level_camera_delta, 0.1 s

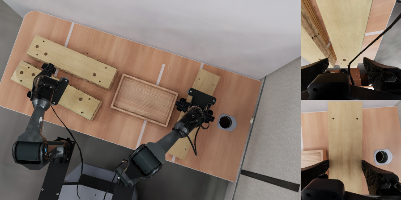R 187 1448 154, 14 96 25, 91 -2 -42, 91. L -449 1408 258, -40 89 21, -44 2 -90, 99. Camera 1521, 0 99 13, 100 0 0

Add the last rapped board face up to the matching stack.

R478471504509498492460 L523504480499497494501
